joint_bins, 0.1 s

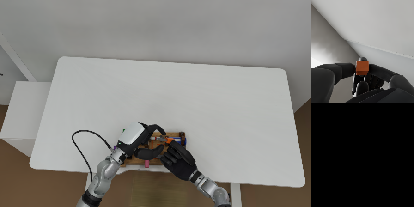R joints 6 -35 14 7 111 38 17, 332 -87 226, 55 45 71, 58 41 -71, 19, tips -11 94 189, -11 129 192, -17 98 120, -37 101 116, -58 103 121. L joints -14 32 -22 -25 15 14 -21, 333 -57 241, 15 -88 -45, 84 -13 53, 34, tips -6 79 199, -5 128 203, 5 92 124, 26 97 121, 46 101 126. Camera -3 -30 1193, 45 0 -89, 0 -100 0

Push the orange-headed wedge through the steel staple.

128 128 128 128 128 128 128 0 128 128 128 128 128 128 128 128 128 128 128 128 128 128 128 128 128 127 128 128 129 128 0 128 138 123 127 118 122 128 128 128 128 128 128 128 128 128
